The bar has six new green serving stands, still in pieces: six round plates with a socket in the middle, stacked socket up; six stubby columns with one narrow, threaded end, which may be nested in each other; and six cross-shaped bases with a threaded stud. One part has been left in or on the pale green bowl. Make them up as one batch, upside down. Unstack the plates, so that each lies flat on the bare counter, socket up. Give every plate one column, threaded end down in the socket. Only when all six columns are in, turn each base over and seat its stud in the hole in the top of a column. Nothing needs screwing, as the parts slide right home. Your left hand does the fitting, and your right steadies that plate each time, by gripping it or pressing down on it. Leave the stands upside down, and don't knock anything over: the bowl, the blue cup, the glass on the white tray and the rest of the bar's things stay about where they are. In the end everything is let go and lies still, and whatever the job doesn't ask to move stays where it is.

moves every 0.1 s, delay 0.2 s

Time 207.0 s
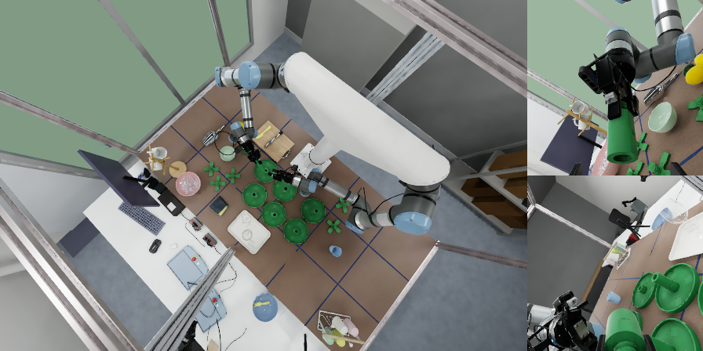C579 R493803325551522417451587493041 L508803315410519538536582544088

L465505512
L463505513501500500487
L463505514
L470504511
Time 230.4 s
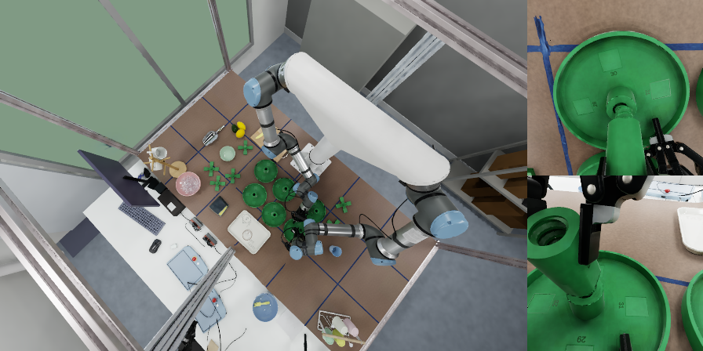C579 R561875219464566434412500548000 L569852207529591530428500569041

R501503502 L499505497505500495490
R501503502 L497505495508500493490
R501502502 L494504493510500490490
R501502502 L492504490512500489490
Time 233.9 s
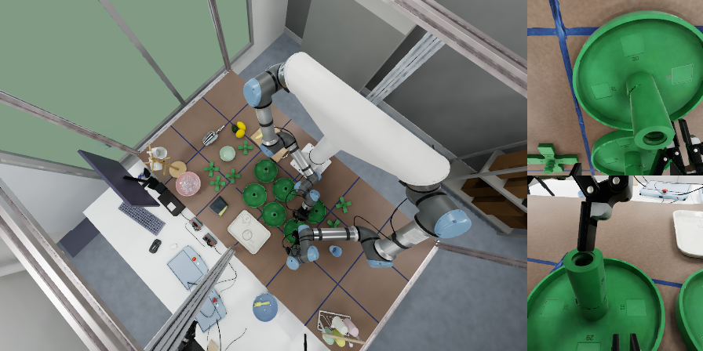C579 R565860221471570435417515553035 L583848202536585537428500569088

R517391492489530429540 L613493518479500521500
R518388491489531426540 L612493518479500521500
R518387490489531425536 L612493518479500521500
R518385490489532424520 L611493518478500521500
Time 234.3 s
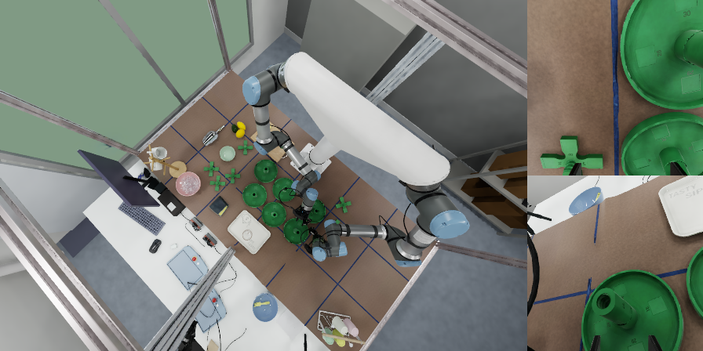C579 R569839220493573433447555565067 L608848205523594523428500570088

R518393488489530427510 L597506516481500519500
R517400486490528431508 L584520514483500517500
R515428481492521448500 L557527510489500512500
R513455476494515463500 L537531506493500508500
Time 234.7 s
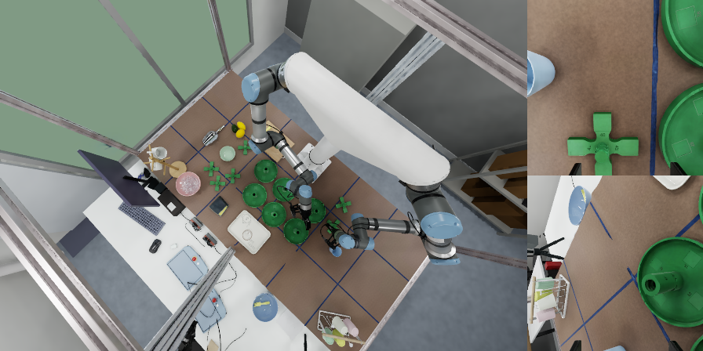C579 R574811216519561423515576563088 L636850209506600505429501570088

R509474479496509478500 L520524503496500505500
R506486484498505488500 L511517501498500503500
R503492490498502494500 L506510500
R501494494499501497500 L503505500
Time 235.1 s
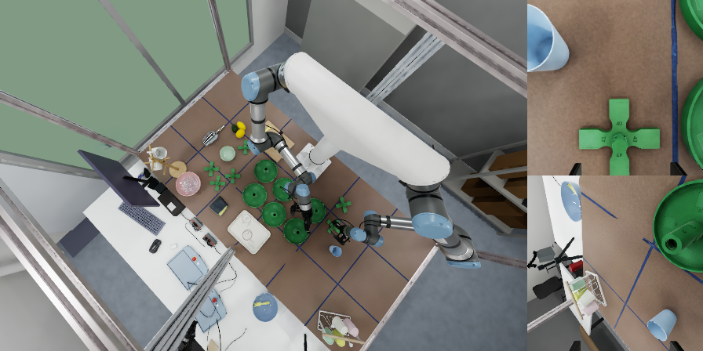C579 R577803212525552418538572558088 L643856210500600501429500570088

R500495496 L502503499
R500496497 L501502499
R500496498
R500497499
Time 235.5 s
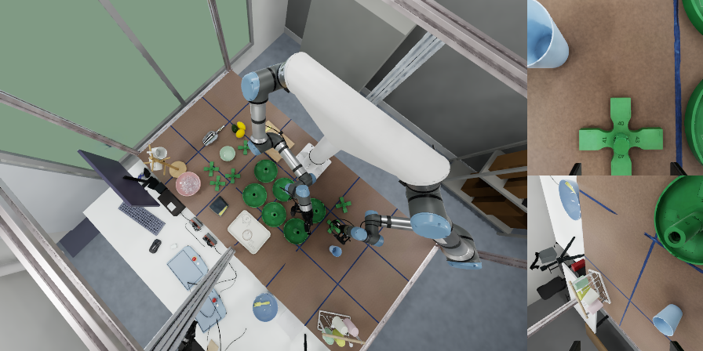C579 R577803211525552418540572557088 L643857210500600500429499570088

hold
hold
hold
hold
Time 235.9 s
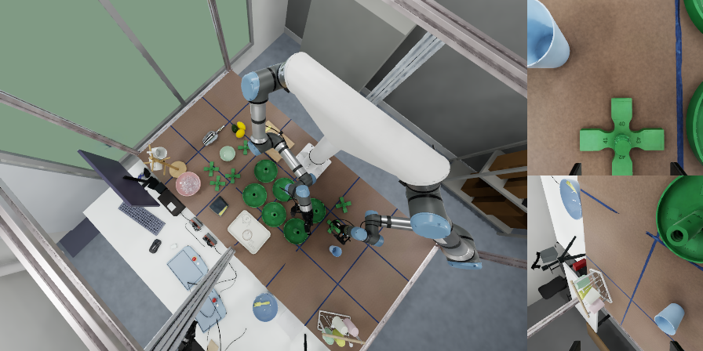C579 R577802211525551418540572557088 L643857210500600500429500570088

L500507500500500499460
L500515500500500499460
L500528501500500500460
L500538501
L499541502500500500473
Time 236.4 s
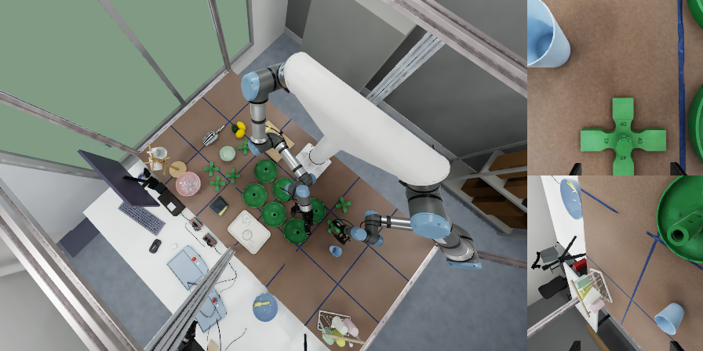C579 R577802211525551418540572557088 L644860210500600500429500570066

L499541501500500500487
L499533501
L499526501
L498517501
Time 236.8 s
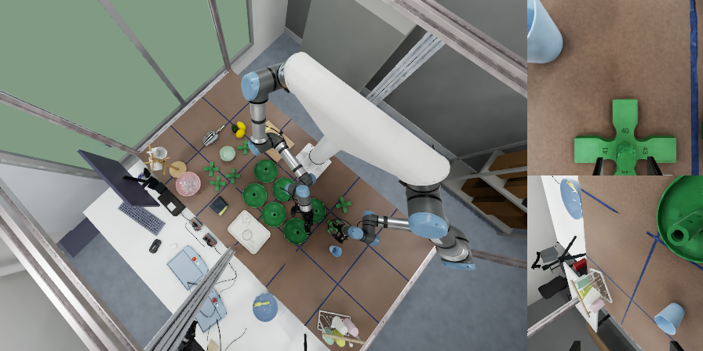C579 R577802211525551418540572557088 L644870210501600500429500570047

L498510501
L498505501500500501460
L498502501500500501460
L498501501500500501460
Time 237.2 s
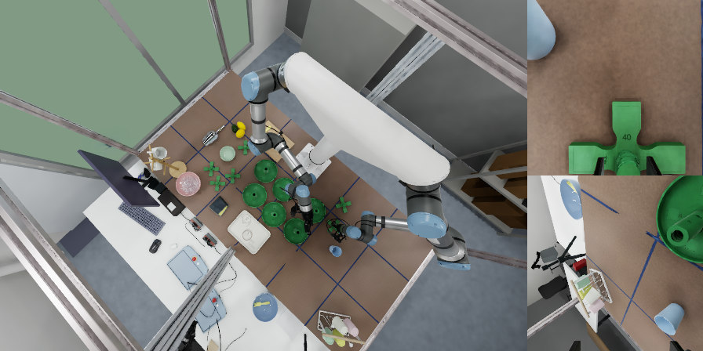C579 R577802211525551418540572557088 L644873210501600500429501570046

hold
L499492501500500500468
L500484501500500500476
L495467499502501499476
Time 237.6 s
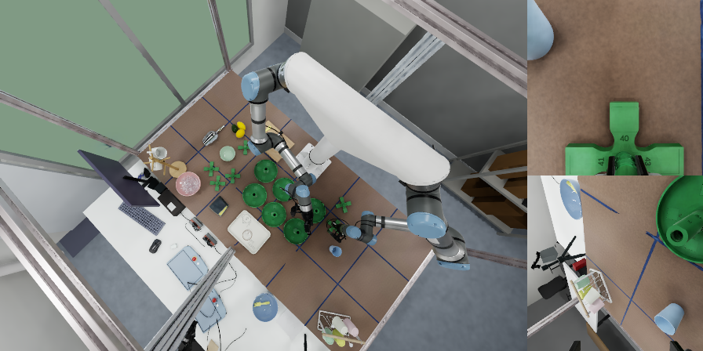C579 R577802211525551418540572557088 L644873210500600500429500570024

L491453496504503499476
L474442488510508497490
L458435481515512496490
L441431475521517494490
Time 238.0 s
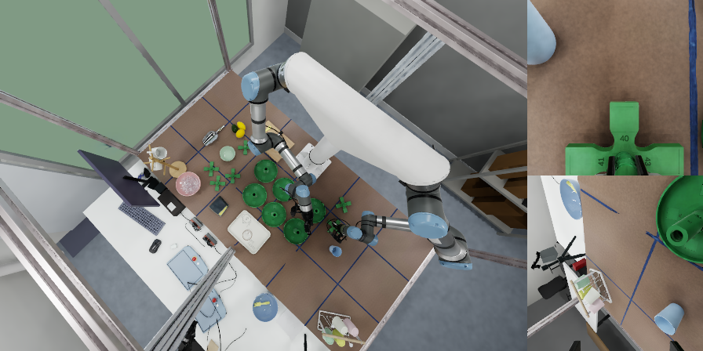C579 R577802211525551418540572557088 L641864209501600503431499572024

L429428471525520494490
L422426468527522493490
L418425467528522493490
L416424466529522494490
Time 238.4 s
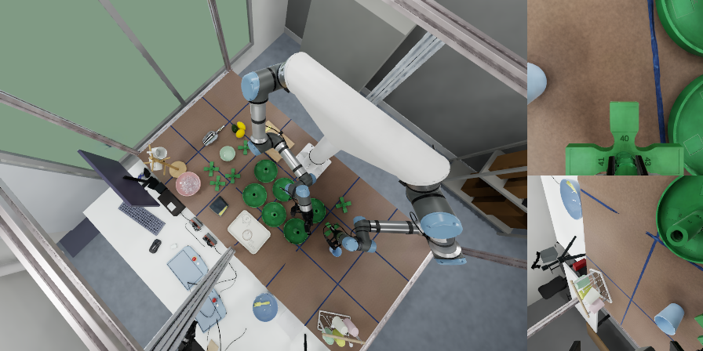C579 R577802211525551418540572557088 L625848203510597521443489581024

L415423466530522494490
L414422466530522494490
L413421466530522494490
L415422468530521494490
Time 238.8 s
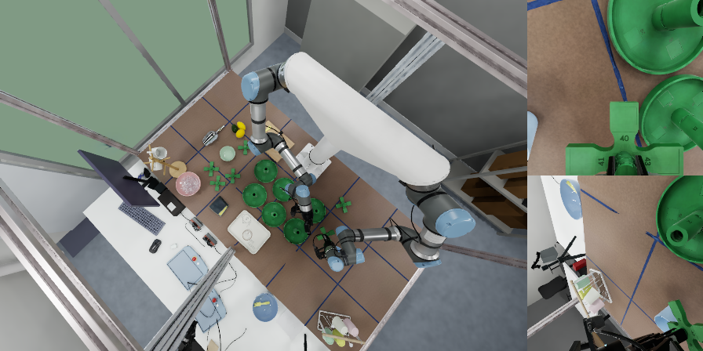C579 R577802211525551418540572557088 L606833194523589539457473586024

L417423469529521493490
L434440481525518495490
L452457493520514496490
L471473501514509497490
